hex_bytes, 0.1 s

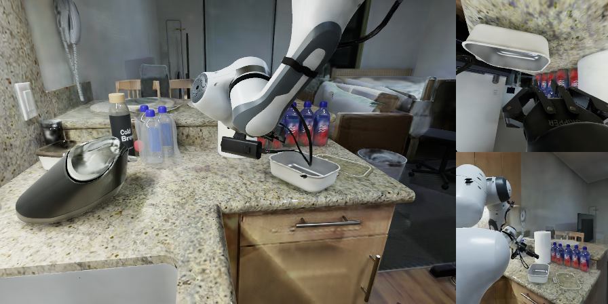R 156 247 767, 65 51 56, -70 12 70, 39. Camera 360, 0 36 93, 100 -1 0

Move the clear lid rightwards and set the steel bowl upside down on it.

800800800800800800917
